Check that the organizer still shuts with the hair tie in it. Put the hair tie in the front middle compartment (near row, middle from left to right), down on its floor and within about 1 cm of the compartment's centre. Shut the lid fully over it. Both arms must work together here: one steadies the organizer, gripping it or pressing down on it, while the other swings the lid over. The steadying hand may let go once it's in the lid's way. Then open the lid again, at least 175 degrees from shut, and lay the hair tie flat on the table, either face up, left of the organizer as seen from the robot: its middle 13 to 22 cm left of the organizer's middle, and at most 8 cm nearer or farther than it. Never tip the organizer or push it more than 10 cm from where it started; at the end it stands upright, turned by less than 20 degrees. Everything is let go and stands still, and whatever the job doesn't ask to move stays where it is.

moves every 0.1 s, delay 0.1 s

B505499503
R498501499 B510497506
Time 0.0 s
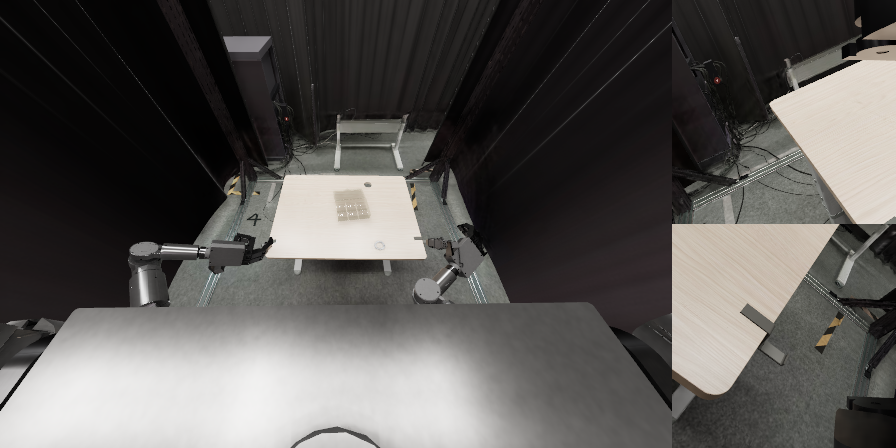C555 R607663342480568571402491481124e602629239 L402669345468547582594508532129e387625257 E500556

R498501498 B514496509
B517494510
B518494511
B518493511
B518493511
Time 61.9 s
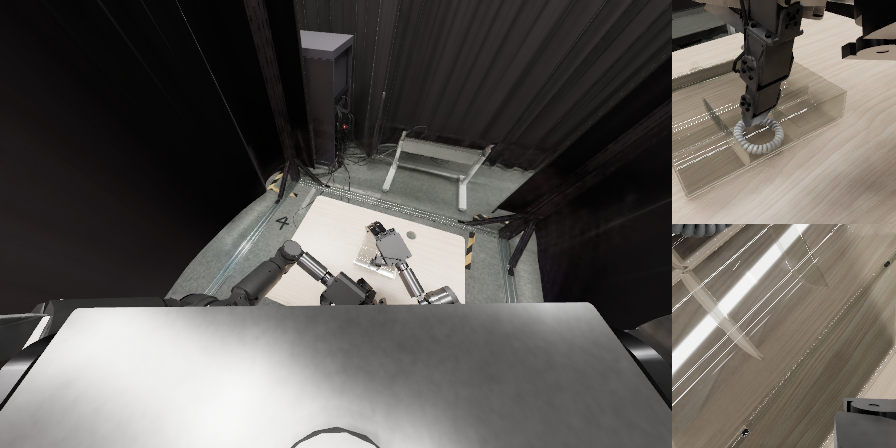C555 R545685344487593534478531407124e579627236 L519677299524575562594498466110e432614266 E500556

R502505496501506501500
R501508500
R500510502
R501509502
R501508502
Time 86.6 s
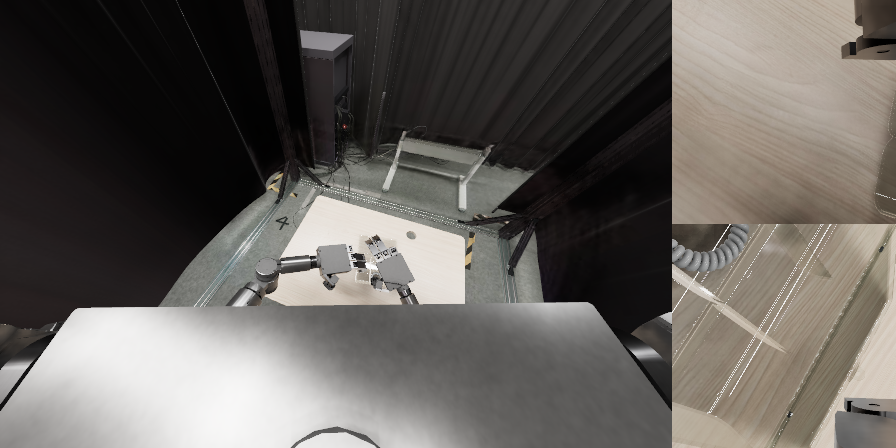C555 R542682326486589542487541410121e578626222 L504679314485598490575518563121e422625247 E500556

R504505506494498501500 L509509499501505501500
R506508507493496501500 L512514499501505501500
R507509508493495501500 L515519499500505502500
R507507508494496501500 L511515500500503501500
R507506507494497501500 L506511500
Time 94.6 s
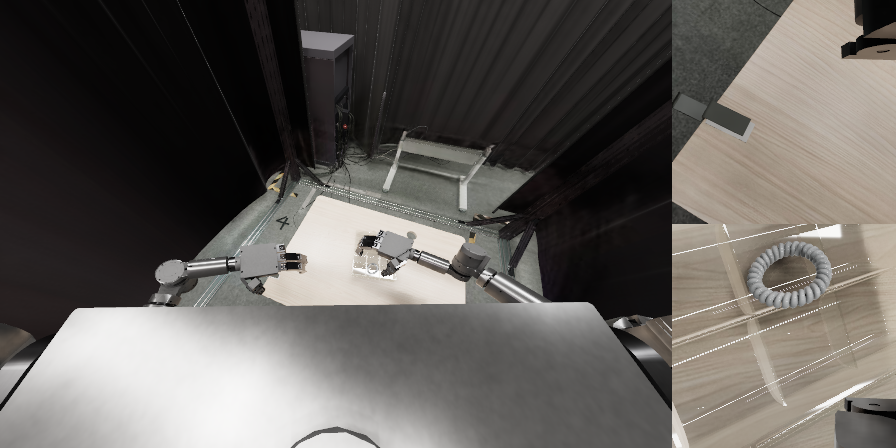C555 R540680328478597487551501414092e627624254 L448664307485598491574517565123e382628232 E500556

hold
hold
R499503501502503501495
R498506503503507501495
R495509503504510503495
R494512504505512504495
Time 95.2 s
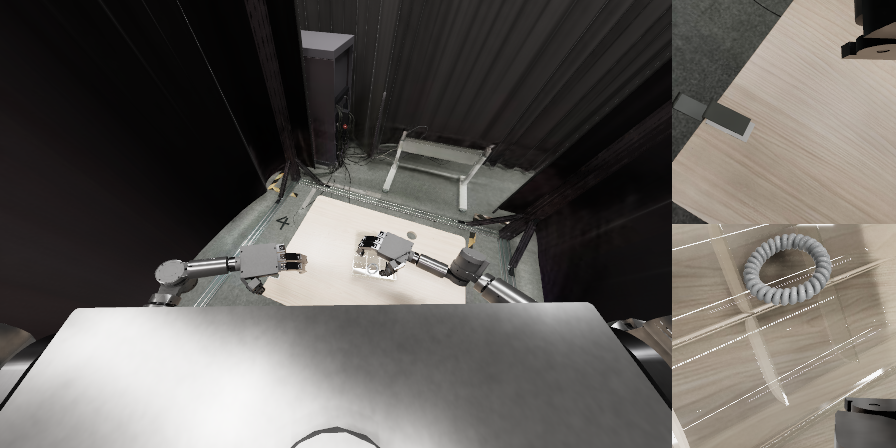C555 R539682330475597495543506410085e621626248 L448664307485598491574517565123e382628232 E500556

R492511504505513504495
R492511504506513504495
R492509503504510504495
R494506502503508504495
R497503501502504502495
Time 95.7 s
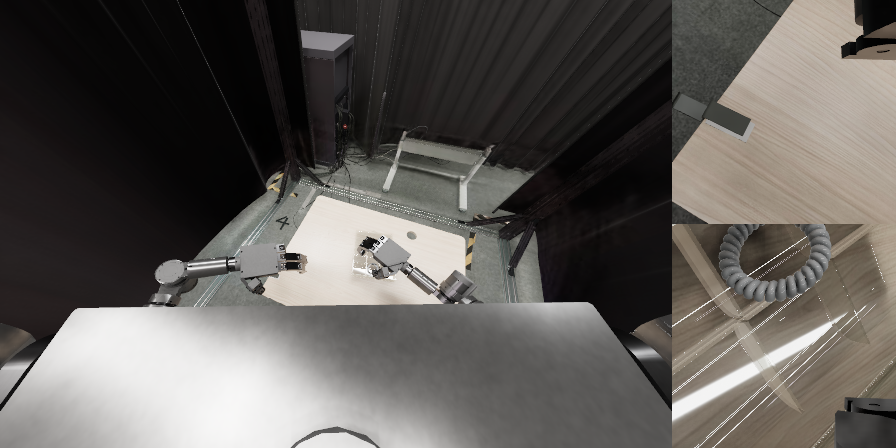C555 R536688332470595510523517404069e604631239 L448664307485598491574517565123e382628232 E500556

R498500500500501501495
R500500500500500500495
R500500500500500500495
R500500500500500500495
R499500500500500500495
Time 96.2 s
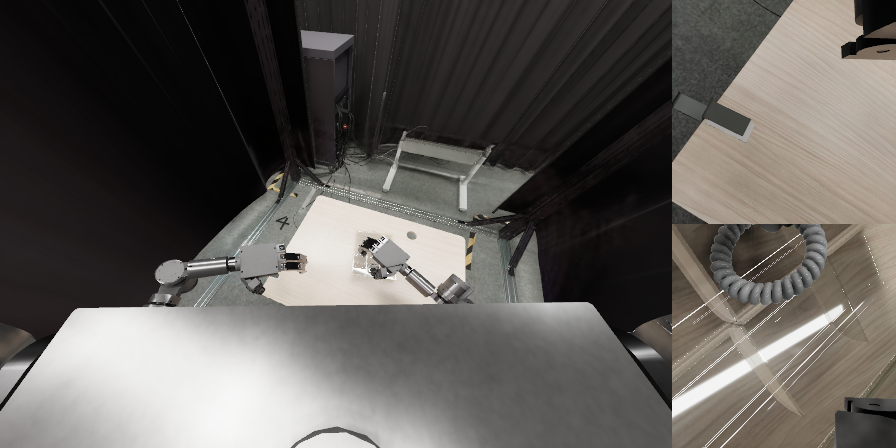C555 R536688331470595510522517404053e601631238 L448664307485598491574517565124e382628232 E500556

R500500500500500500495
R500500500500500500495
R500500500500500500495
R500500500500500500495
hold
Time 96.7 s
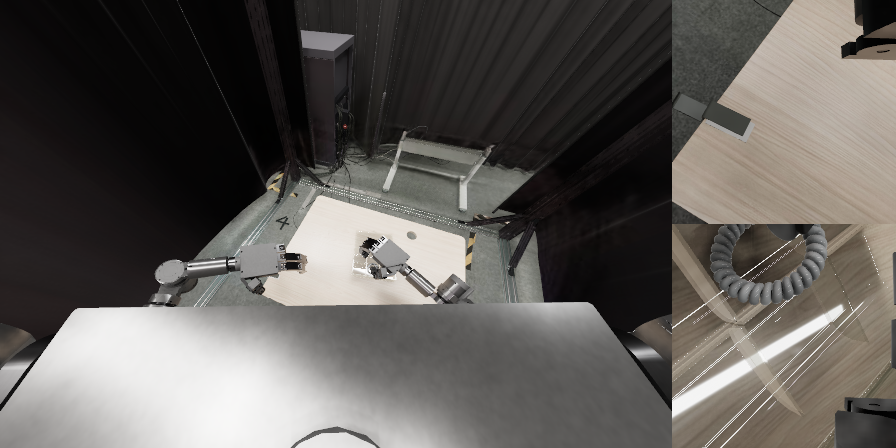C555 R536688331470595510522517404038e601631238 L448664307485598491574517565124e382628232 E500556

hold
hold
R503502501
R506505501
R506508501499500500495
R504510501499500500495
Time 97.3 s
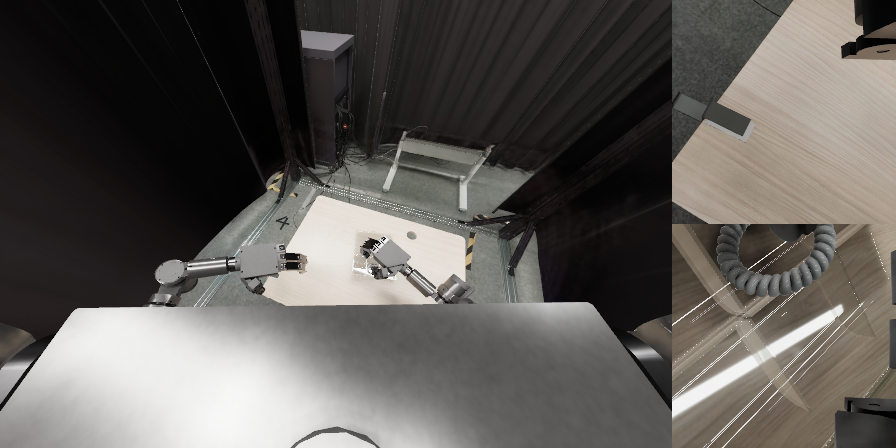C555 R537690332469594510522517404031e601630240 L448664307485598491574517565124e382628232 E500556

R502509501
R500508501
R500506500500500500489
R501505500500501500489
R502505499499501499496
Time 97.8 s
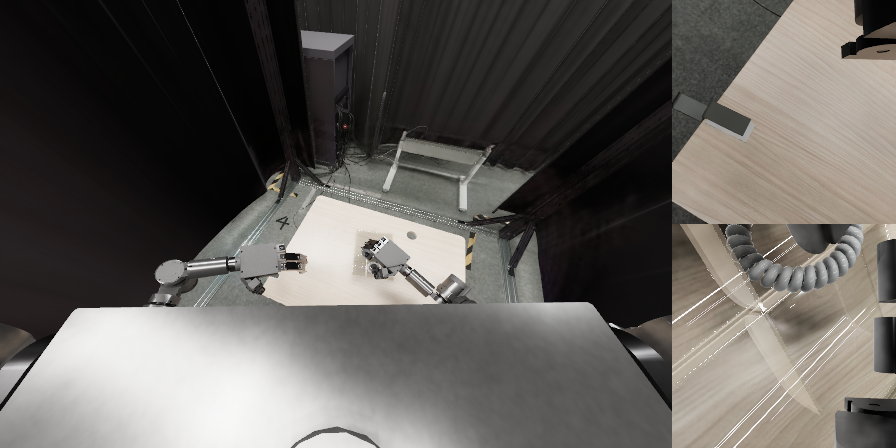C555 R537692333468594511521519404017e600630243 L448664307485598491574517565124e382628232 E500556

R501503500
R501503500500500500493
R501502499
R501502499
R501502500
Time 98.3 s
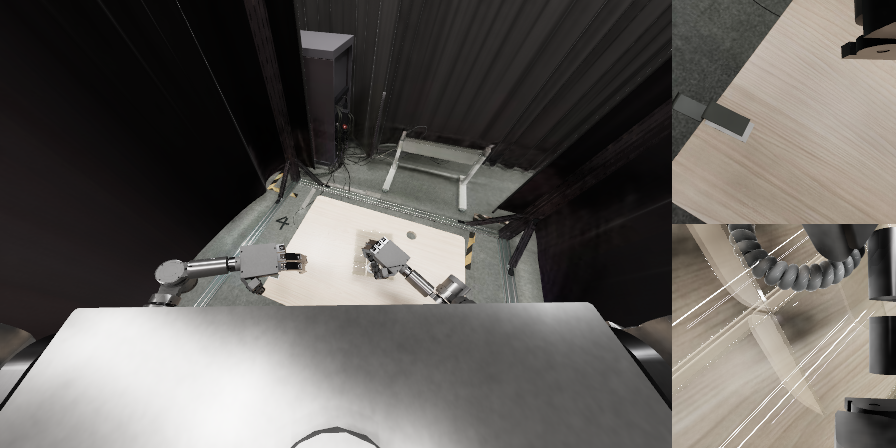C555 R537692333468594511521519404007e599630244 L448664307485598491574517565124e382628232 E500556

R501502499
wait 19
R501499500
R500498500
R501496500
R500493499
R500491500
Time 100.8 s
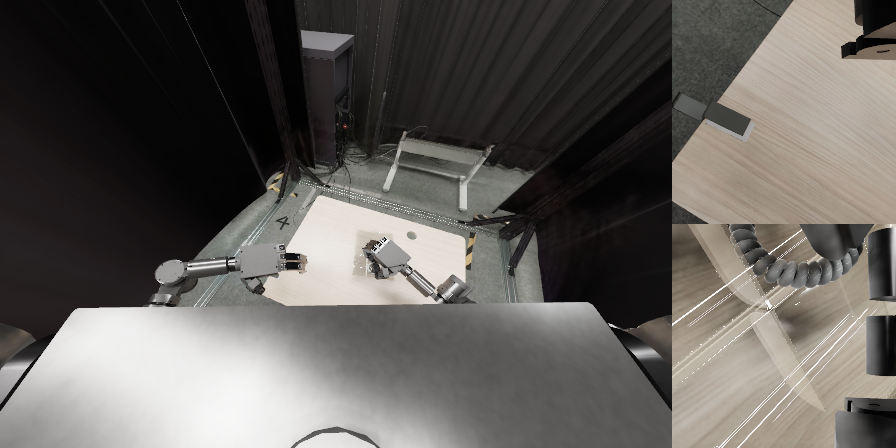C555 R538691333468594510521518404007e601630241 L448664307485598491574517565124e382628232 E500556

R500488500
R502485502500500499516
R502483504500500499516
R502488505501502498527
R502494505502505497522
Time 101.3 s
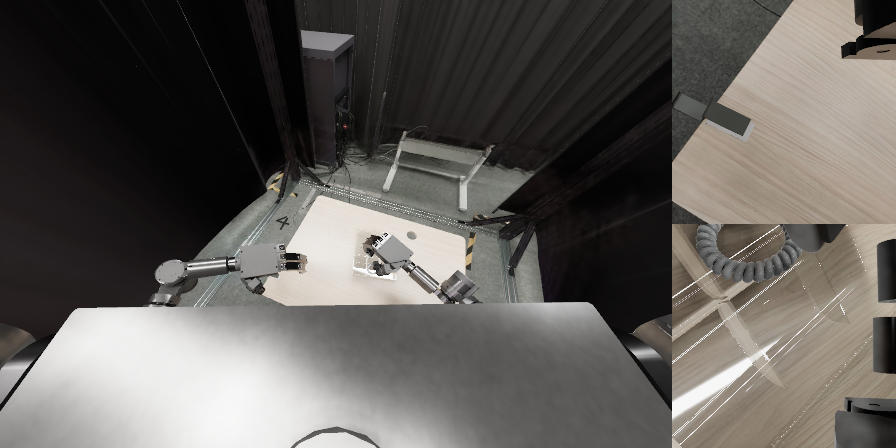C555 R539683334470595511520518404033e603631237 L448664307485598491574517565124e382628232 E500556

R501497505501506496529
R501498505501506496522
R501498506502506496529
R501498506502506496522
R501498506501506496529
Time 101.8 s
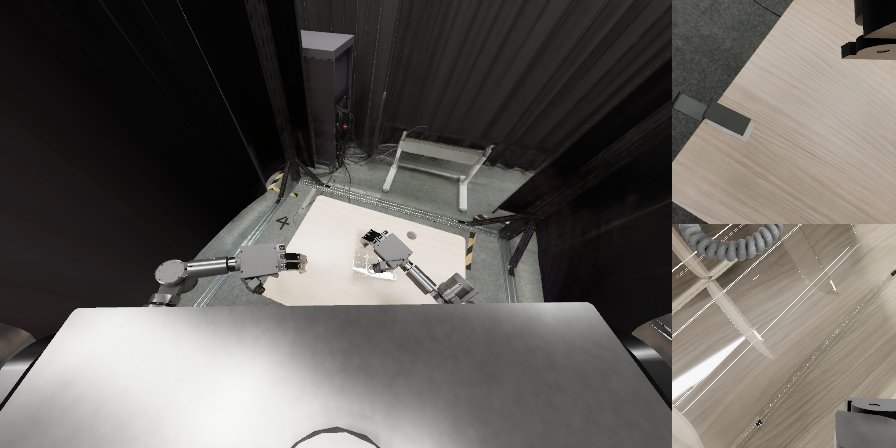C555 R539682337479596517511520403081e598631232 L448664307485598491574517565124e382628232 E500556

R501499506501506497523
R501499506502506497529
R501498506501506496521
R500499503500504498508
hold
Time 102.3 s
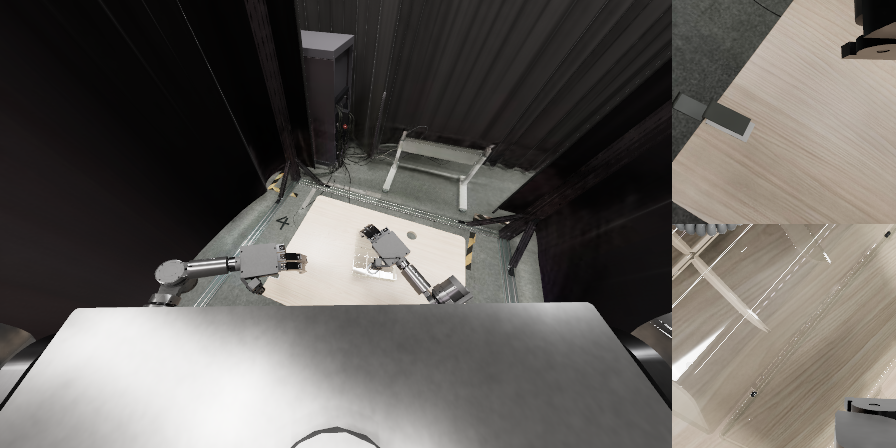C555 R540682340487597521502522402121e591630229 L448664307485598491574517565124e382628232 E500556

hold
hold
hold
R498505501501500500500
R497511502
R498511502
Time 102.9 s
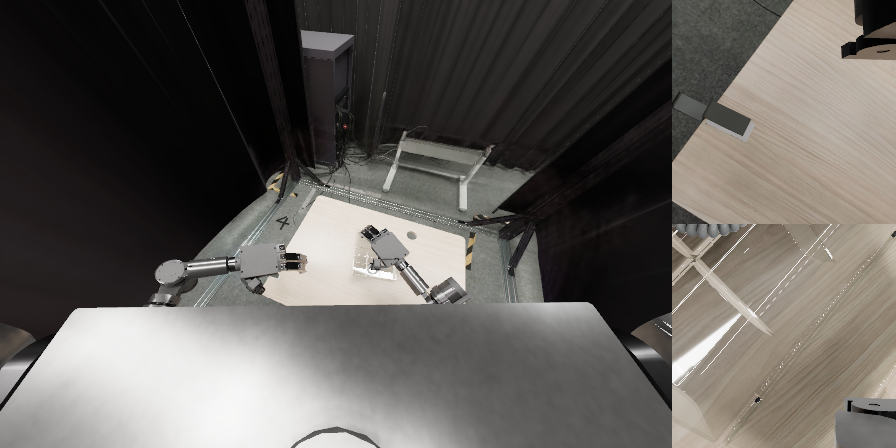C555 R539685340488597522502522402121e589630230 L448664307485598491574517565124e382628232 E500556

R499509503
R501505504
R503502505
R503498507502501499500
R501495509503502497500
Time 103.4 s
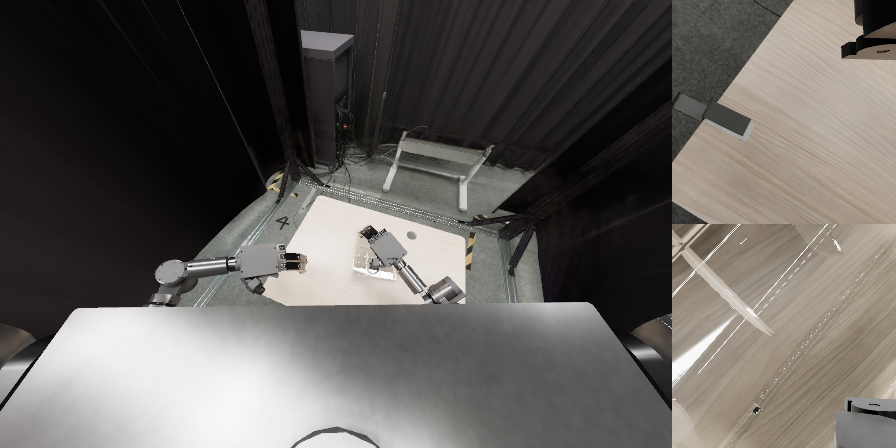C555 R540687343489597523501523403121e586629234 L448664307485598491574517565124e382628232 E500556

R500496508503503496500
R499498506503503495500
R495497504503503495500
R492497503503504496500
R492498501504501502500
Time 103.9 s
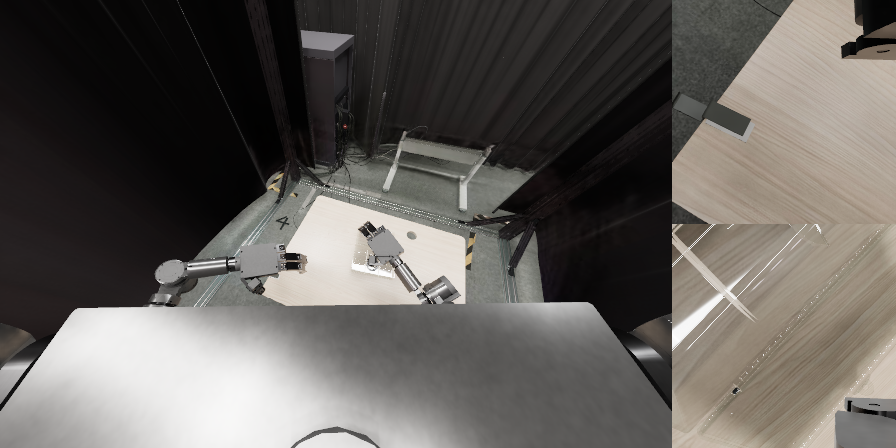C555 R539685346499595530498530405122e581628235 L448664307485598491574517565124e382628232 E500556

R492497500506497507500
R492498501503497508500
R489499501498497508500
R490500501497497507500
R491501501497497507500
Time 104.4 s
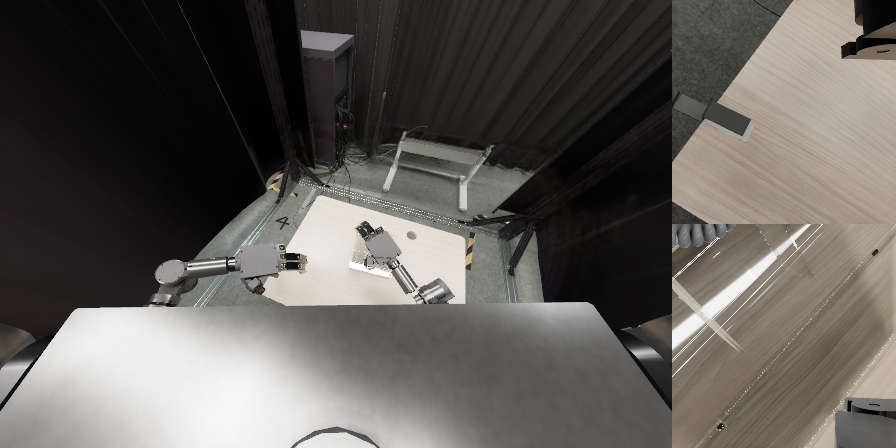C555 R533685346484594531498531405122e581628239 L448664307485598491574517565124e382628232 E500556

R496502502494499504500
R501502503490500501500
R503498501489500500500
R504496498489501500500
R501492495492493499500
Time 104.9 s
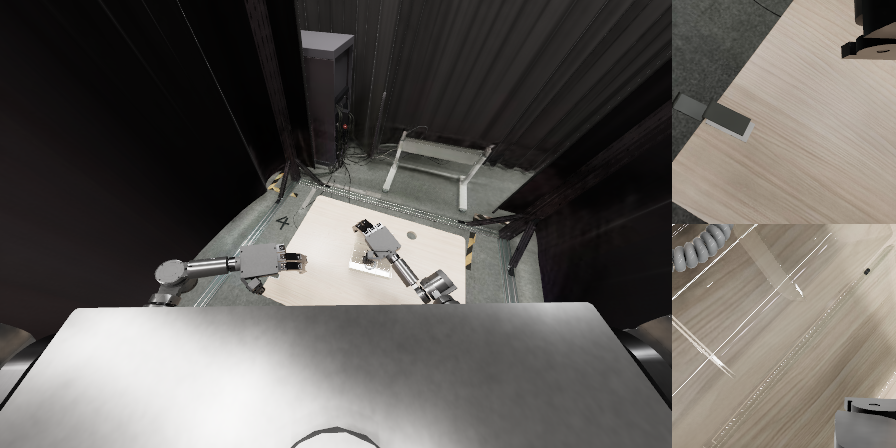C555 R532683346479597514498514401122e589629241 L448664307485598491574517565124e382628232 E500556

R499488493495485499500
R502495489497480498483
R502502486499476497483
R502504485499474497487
R502505485499474497483
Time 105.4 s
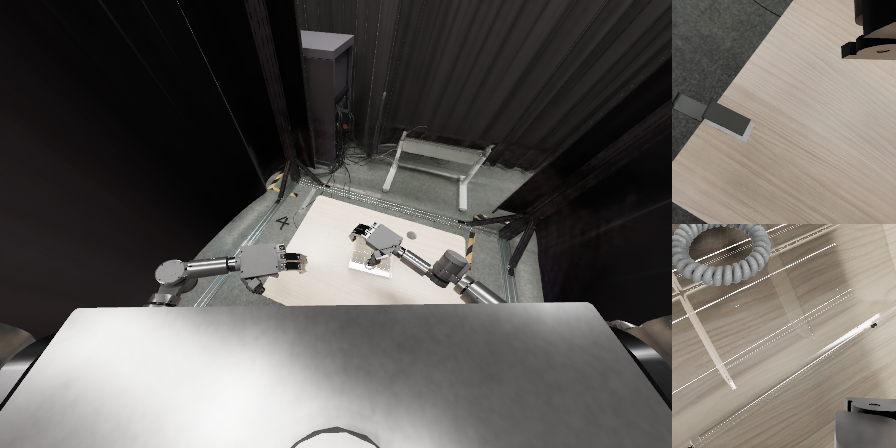C555 R531682339479598498537506407083e612627254 L448664307485598491574517565124e382628232 E500556

R502506485499474497488
R501505485499474498485
R499503488499478499493
R499502490499482499490
R500501495499490499500
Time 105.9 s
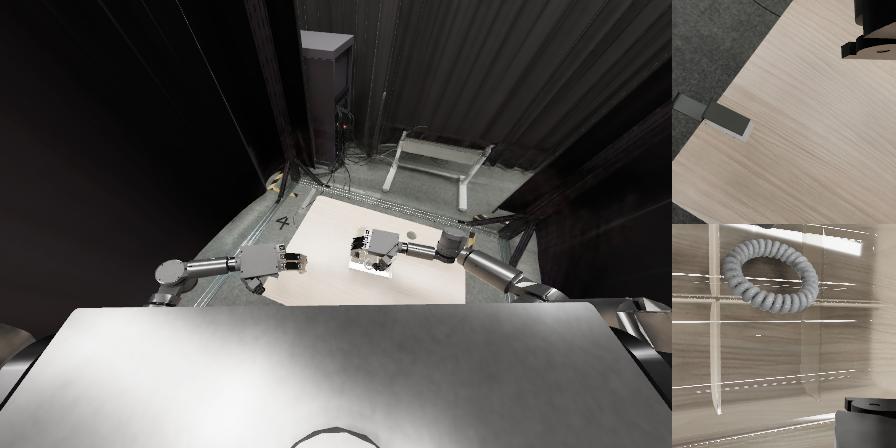C555 R532685331486598487573502432055e617619273 L448664307485598491574517565124e382628232 E500556

hold
Re498503497
Re498503496
hold
hold
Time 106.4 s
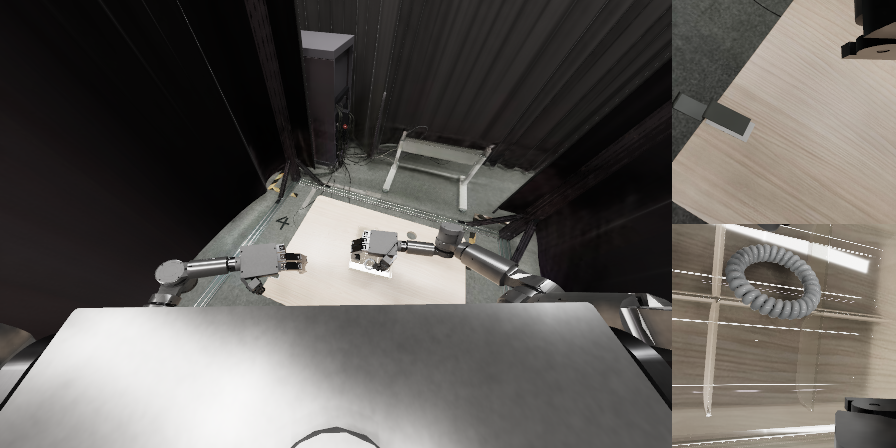C555 R532685331486598487574501433056e615618276 L448664307485598491574517565124e382628232 E500556

hold
hold
R500500500501505500500
R501500501502510500500
R504502500502518501500
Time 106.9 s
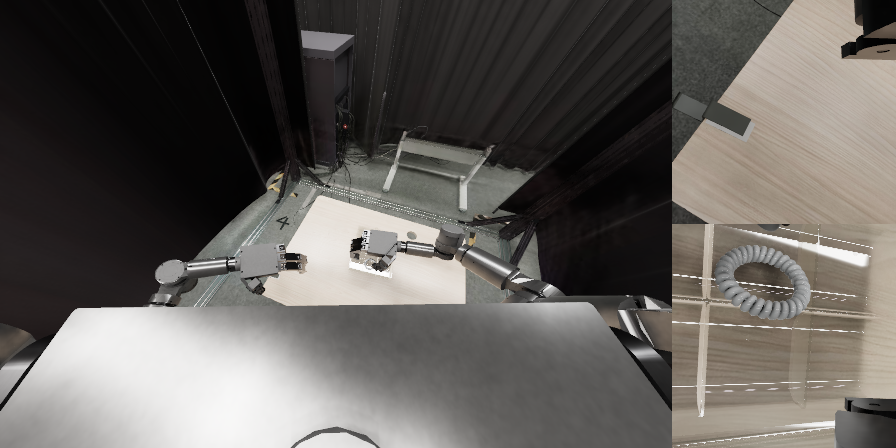C555 R531684332485598490569503428056e616621269 L448664307485598491574517565124e382628232 E500556

R506503499503524501500
R506503498503526500494
R506502499503527501494
R506502500503528501500
R503502499502528501500
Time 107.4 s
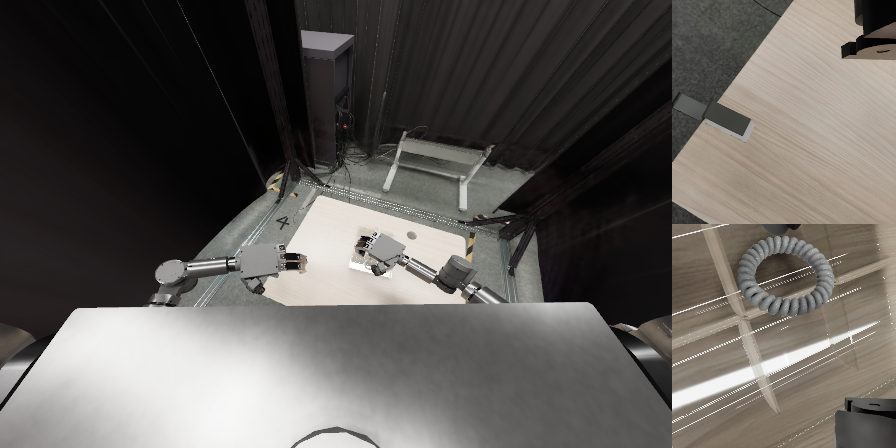C555 R535685332483598506528510404049e607628241 L448664307485599491574517565124e382628232 E500556

R504502499502527502495
R504501499503528502495
R503501500503528502500
R502500501503528503500
R502501500503527503495
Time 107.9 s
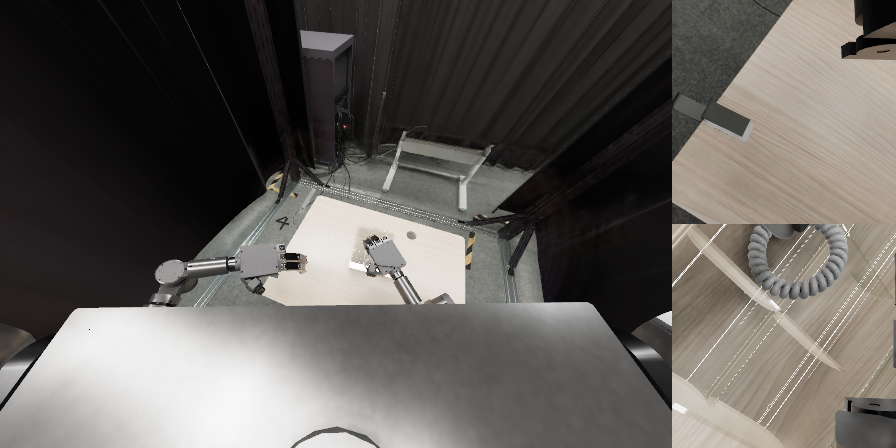C555 R538687333490597520476518404043e571623224 L448664307485599491574517565124e382628232 E500556

R501500500503527503495
R501499502504525502500
R500500502504522503500e499499537
R499505503502512503494e512508531
R500515500500503502494
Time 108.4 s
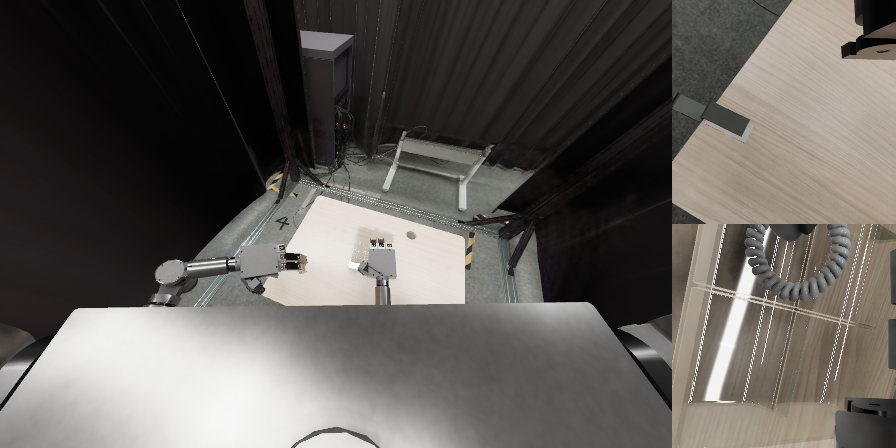C555 R539688333497596528440521423032e556615237 L448664307485599491574517565124e382628232 E500556

R502508501
R502500502e501500502
R500500500
hold
Re497498496
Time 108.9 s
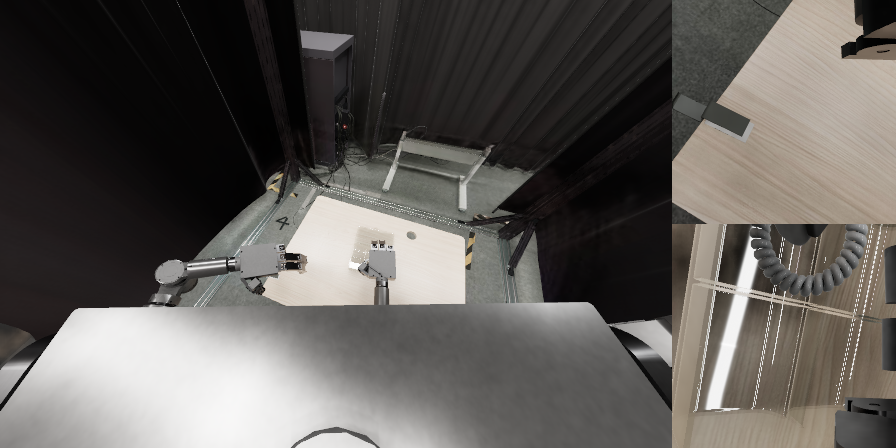C555 R540691333497596529440521423030e561618243 L448664307485599491574517565124e382628232 E500556

Re496498496
Re497498496
Re497498496
Re497498496
R505500498e495498489 B502505500
R509500497e493497483 B503509500
